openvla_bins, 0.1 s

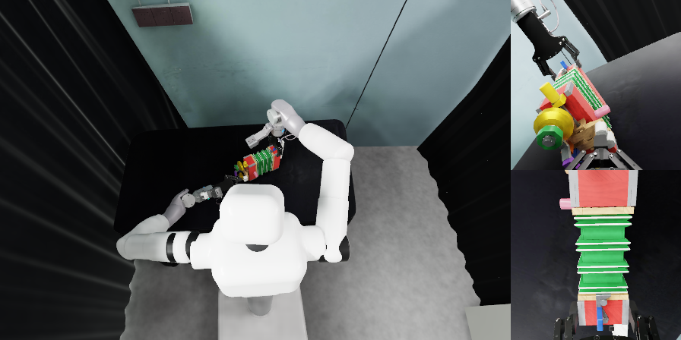R 93 -99 1332, 0 48 88, -48 -77 42, 60. L -74 45 1326, 88 -36 30, 35 93 7, 0. Camera 1278, 0 -48 -88

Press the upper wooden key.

128 128 128 128 128 128 69 127 128 128 128 128 128 0
